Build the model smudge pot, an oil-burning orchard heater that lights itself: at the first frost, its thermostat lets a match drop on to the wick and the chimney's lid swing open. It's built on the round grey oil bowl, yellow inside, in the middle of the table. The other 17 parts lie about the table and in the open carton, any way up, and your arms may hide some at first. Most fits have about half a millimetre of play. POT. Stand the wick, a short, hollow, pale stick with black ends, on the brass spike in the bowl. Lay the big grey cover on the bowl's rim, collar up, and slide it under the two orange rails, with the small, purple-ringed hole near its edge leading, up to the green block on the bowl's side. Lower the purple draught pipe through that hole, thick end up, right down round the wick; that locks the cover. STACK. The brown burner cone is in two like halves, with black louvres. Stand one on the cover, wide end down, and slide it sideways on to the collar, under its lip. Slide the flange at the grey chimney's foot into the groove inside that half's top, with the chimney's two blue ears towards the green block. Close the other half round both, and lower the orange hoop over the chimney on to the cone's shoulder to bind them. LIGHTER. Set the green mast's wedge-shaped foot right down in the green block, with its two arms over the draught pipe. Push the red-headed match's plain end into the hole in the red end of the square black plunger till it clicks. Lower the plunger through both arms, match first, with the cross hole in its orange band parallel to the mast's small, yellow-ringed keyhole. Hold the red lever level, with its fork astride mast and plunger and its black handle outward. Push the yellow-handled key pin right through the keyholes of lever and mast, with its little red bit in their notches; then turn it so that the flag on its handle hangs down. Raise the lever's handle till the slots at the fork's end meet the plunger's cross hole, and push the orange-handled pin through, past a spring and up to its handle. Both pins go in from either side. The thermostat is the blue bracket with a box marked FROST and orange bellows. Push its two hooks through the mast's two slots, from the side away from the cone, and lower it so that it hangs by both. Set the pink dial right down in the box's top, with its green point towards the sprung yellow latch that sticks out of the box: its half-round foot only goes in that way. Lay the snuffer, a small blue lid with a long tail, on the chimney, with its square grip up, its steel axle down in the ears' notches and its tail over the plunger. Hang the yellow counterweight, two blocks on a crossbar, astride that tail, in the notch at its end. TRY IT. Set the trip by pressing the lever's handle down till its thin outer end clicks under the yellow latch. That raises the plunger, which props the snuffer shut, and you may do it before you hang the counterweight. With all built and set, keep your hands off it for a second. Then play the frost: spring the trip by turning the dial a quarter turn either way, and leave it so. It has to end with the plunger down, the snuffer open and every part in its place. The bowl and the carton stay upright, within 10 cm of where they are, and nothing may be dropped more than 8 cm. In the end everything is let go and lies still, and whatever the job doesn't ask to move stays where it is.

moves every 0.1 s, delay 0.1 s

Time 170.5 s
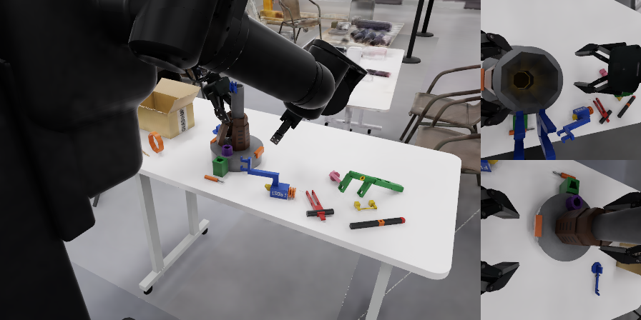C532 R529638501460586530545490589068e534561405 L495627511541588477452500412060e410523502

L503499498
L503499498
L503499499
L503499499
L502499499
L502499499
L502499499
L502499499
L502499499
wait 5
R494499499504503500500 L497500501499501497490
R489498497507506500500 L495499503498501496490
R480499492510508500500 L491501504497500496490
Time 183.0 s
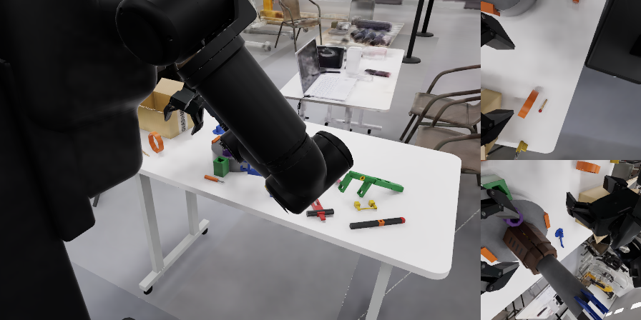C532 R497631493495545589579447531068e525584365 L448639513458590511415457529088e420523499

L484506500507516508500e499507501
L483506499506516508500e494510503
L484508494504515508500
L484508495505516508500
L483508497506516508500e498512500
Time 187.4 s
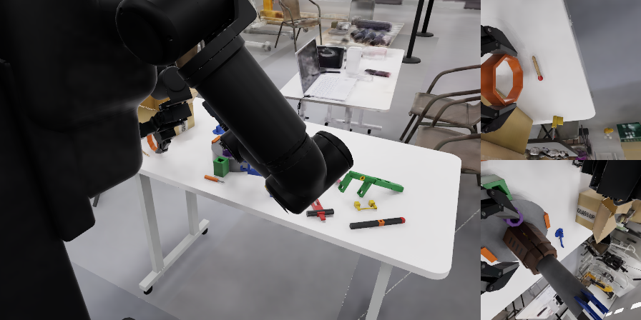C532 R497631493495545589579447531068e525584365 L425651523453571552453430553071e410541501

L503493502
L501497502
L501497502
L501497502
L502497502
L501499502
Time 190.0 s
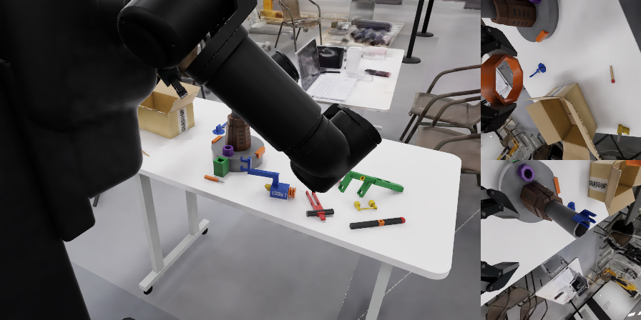C532 R519610493509555583578445528068e535576368 L454601518521575563439459568071e377510503

L519467497502507488490
L520467496502507487490
L518471496501506488490
L520478496501507487490
L525483495501509484490
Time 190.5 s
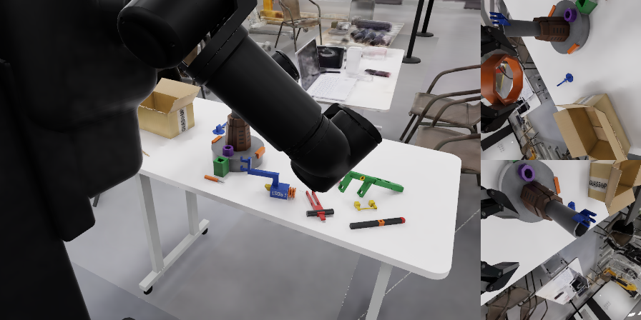C532 R519610493509555583578445528068e535575368 L465586517545565561441470575071e369509501

L525494493501509483490
L524502493501509483490
L523509491500509484490
L522510493500509485490
L523511493500509485490
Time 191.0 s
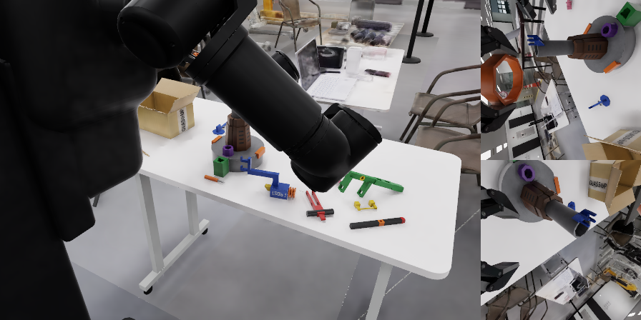C532 R519610493509555583578445528068e535575368 L481582513575541551450486585071e367518502

L523511494500509485490
L523511492500509485490
L523510493500509485490
L523510493500509485490
L521510494501508487490
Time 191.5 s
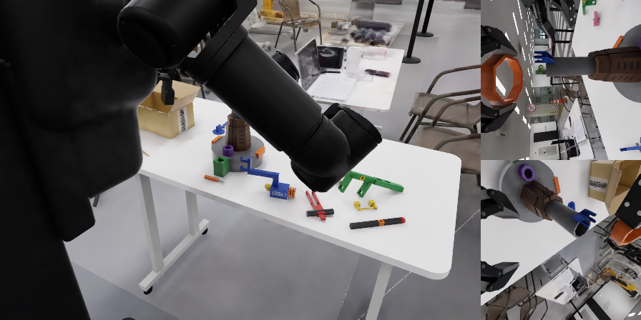C532 R519610493509555583578445528068e535575368 L493584510591516538462496592071e373530503

L514509495500506491490
L511509496500505493490
L510508497501504493490
L509508496500503494490
L507507496500503496490
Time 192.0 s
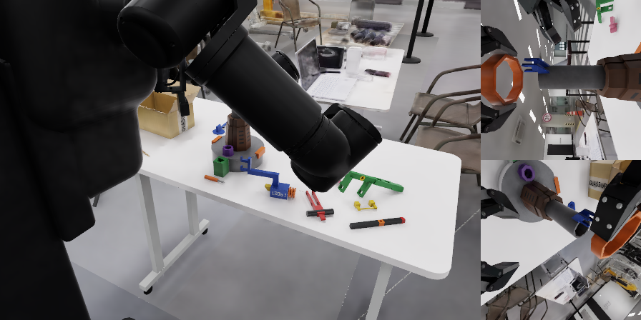C532 R519610493509555583578445528068e535575368 L499586509595504532468499595071e379538504

L506505497500503497490
L504506498500502497490
L503508498
L502509498500501498490
L502506498
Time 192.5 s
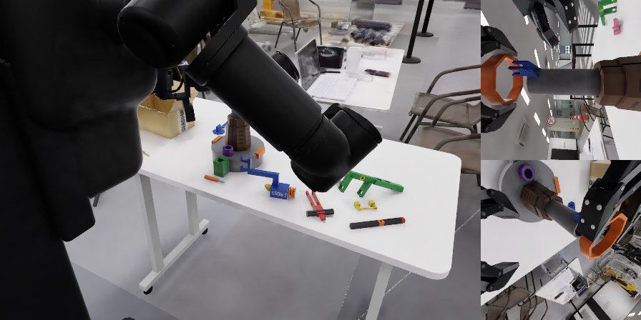C532 R519610493509555583578445528068e535575368 L501589508596499529471500596071e382542503

L501505498
L500502498
hold
hold
L501499499500502500490
L503498498500503501490
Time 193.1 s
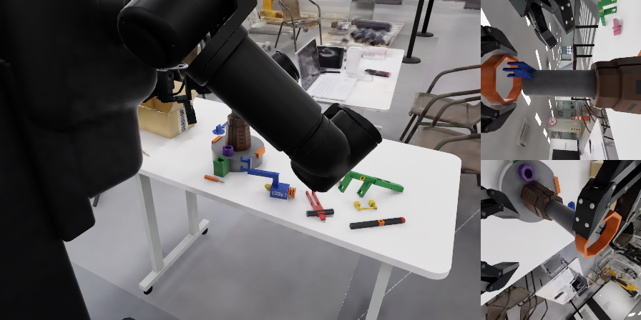C532 R519610493509555583578445528068e535575368 L501590507596499527473500596071e383543503

L502500501
L500502500
L499505500
L500506499
L500507499
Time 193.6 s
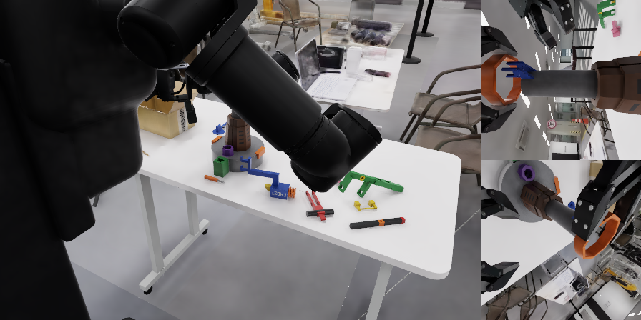C532 R519610493509555583578445528068e535575368 L502590508596500527473500596071e383544503

L500508498
L499510498
L499512498
L499516499
L500520499
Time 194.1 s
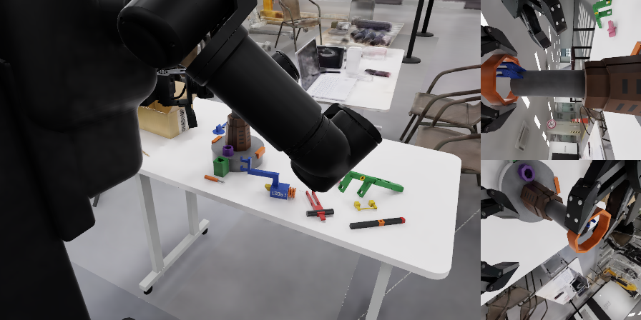C532 R519610493509555583578445528068e535575368 L502595508596500527473500596071e385547502

L500527499
L500532498
L500528499
L501521500
L502516503
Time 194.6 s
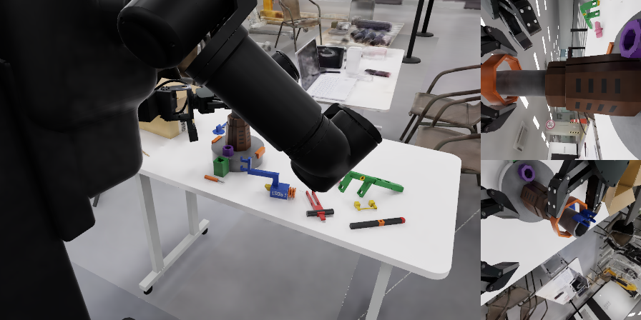C532 R519610493509555583578445528068e535575368 L502607508596500526474500596071e389555499

L502517503
L501517501
L500516499
L499514498
L500511499
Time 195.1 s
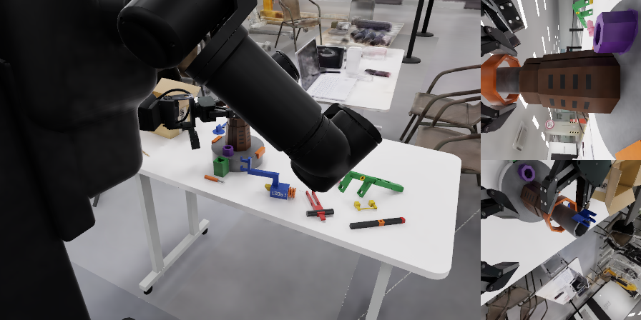C532 R519610493509555583578445528068e535575368 L503614509596500526474499596071e392560497

L500507499
L500505499
L500507499
L500508499
L499507499
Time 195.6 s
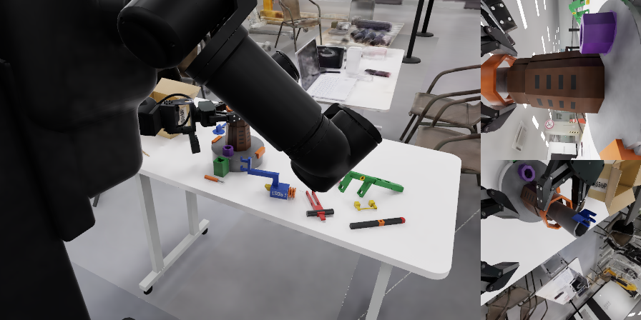C532 R519610493509555583578445528068e535575368 L503618509596500526474500596071e393563495

L499505500
L500503500
hold
hold
hold
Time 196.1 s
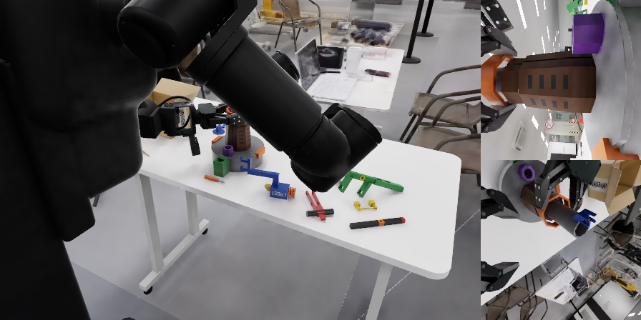C532 R519610493509555583578445528068e535575368 L503619509596500526474500596071e394564494

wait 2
L500500500501500499490
L500501500
L500504499
L500505500
L500505500
L500506500
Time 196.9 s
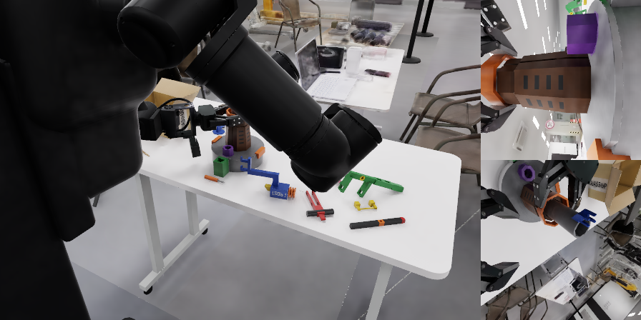C532 R519610493509555583578445528068e535575368 L503620509596499526474499596071e394566493

L500508500
L499511500
L498514500
L497517499
L496516499
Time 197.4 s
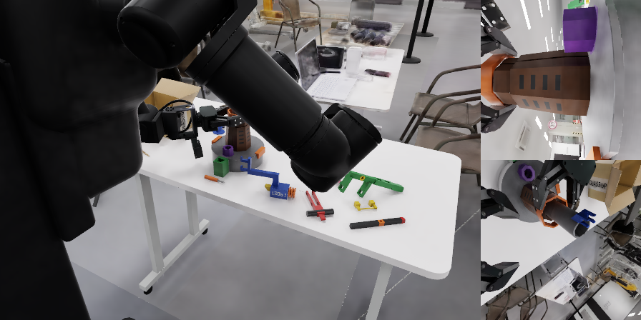C532 R519610493509555583578445528068e535575368 L504620510596495526474500597071e396568491

L495518499500500504490
L495521499500500504490
L495520499500499504490
L494520499499499505490
L494519499499499505490
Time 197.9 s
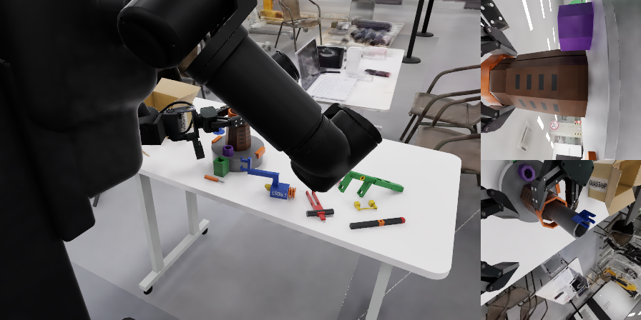C532 R519610493509555583578445528068e535575368 L504620509597494525475500597071e397569490

L494519499500499505490
L494519499500499505490
L494519499500499505490
L494519499499499505490
L494519499499499505490
L494519499500499505490
L494519499500499505490
L494519499500499505490
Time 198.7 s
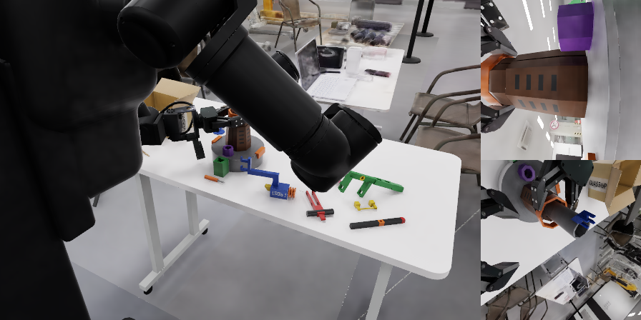C532 R519610493509555583578445528068e535575368 L505620510596494526474500597071e397569490

L494519499499500505490
L493519499499500505490
L493519499500499505490
L493519499500499505490
L494519499500499505490
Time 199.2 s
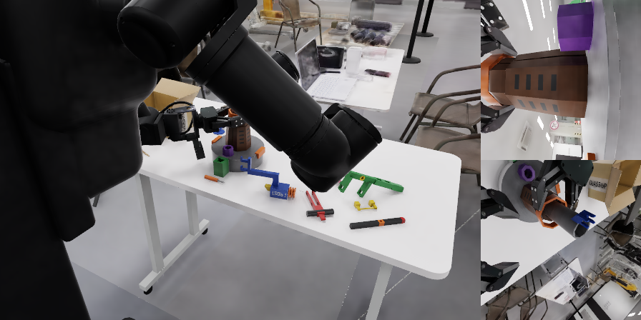C532 R519610493509555583578445528068e535575368 L505620510597494526474500597071e397569490

L494519499500499505490
L493513499500499503490
L493508499500499500490
L493503499501499498490
L496498499501500497490
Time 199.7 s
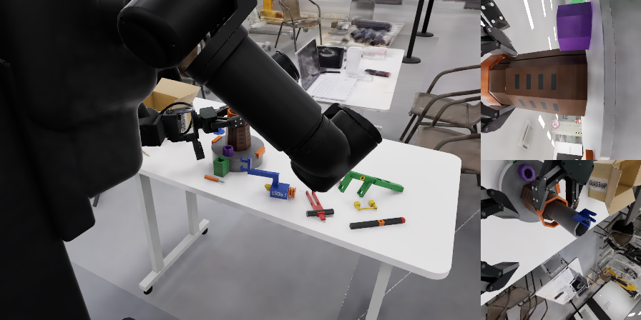C532 R519610493509555583578445528068e535575368 L503620510596492526473500596071e396570490

L498498499
L499498499
hold
hold
hold
